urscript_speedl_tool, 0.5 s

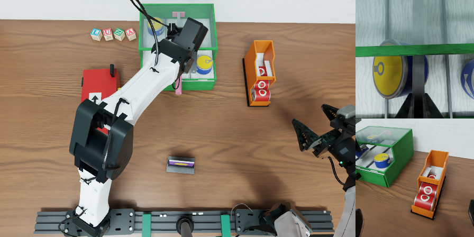R 357 549 195, -42 28 87, 90 -1 43, 94. L 19 649 413, 0 85 53, 100 0 0, 10. Camera 785, 2 95 32, 100 -3 0

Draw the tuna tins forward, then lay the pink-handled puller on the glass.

speedl(in_tool([0.000, 0.000, 0.000, 0.00, 0.00, 0.00]), a=5) # right
rq_move(1) # right
speedl(in_tool([0.001, -0.001, 0.000, 0.01, 0.00, -0.01]), a=5) # left
rq_move(255) # left
